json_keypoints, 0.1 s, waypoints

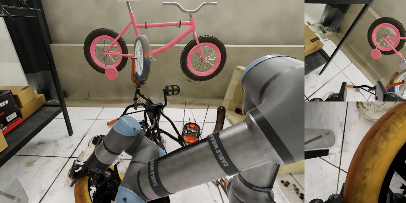R 280 185 178, 0 62 -78, 0 -78 -62, 54. L 444 283 736, 84 4 -55, 38 -76 52, 48. Camera -127 -11 705, 88 -15 -45, -17 -99 0
{"right": {"points": [280.1, 110.7, 272.4, 280.2, 214.1, 201.1, 280.0, 156.1, 155.3]}, "left": {"points": [343.8, 278.2, 801.7, 457.1, 256.7, 754.1, 431.4, 308.9, 718.4]}}

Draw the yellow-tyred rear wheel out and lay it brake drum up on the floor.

{"right": {"points": [280.4, 127.7, 263.6, 280.7, 213.2, 177.7, 280.6, 186.0, 157.3]}, "left": {"points": [343.7, 278.8, 802.4, 456.8, 257.4, 754.1, 430.8, 309.4, 718.4]}}
